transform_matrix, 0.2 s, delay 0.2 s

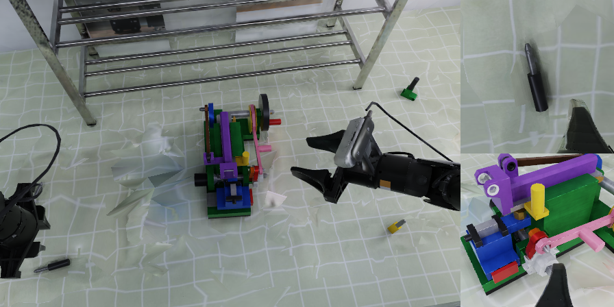R 367 -117 120, 54 72 -42, 81 -59 2, 60. L 298 364 78, 11 7 -99, 99 -8 10, 31. Camera 92 59 676, 47 -7 -88, -14 -99 0
right matrix: 0.235 0.805 0.544 0.367 0.354 -0.592 0.724 -0.117 0.905 0.023 -0.424 0.120; gripper: 0.060
left matrix: 0.073 0.992 0.105 0.298 0.994 -0.081 0.068 0.364 0.076 0.100 -0.992 0.078; gripper: 0.031

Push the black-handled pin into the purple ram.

right matrix: 0.235 0.806 0.543 0.367 0.355 -0.592 0.724 -0.117 0.905 0.023 -0.425 0.120
left matrix: -0.149 0.989 -0.008 0.264 0.989 0.149 -0.007 0.353 -0.006 -0.009 -1.000 0.051; gripper: 0.032
